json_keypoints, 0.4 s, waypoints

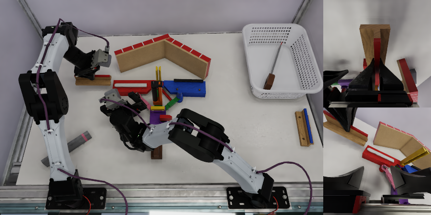R 362 149 58, 97 20 -11, 23 -90 36, 88. L 455 287 81, 5 -45 -89, 100 0 6, 8. Camera -177 -14 929, 50 3 -87, 0 -100 -3
{"right": {"points": [245.0, 124.8, 71.4, 349.0, 198.2, 38.1, 374.2, 100.6, 77.3]}, "left": {"points": [449.0, 340.9, 187.9, 469.1, 286.9, 81.7, 441.2, 287.0, 80.1]}}

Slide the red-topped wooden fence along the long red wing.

{"left": {"points": [444.6, 338.8, 176.5, 454.1, 281.2, 71.2, 434.1, 281.6, 71.1]}}
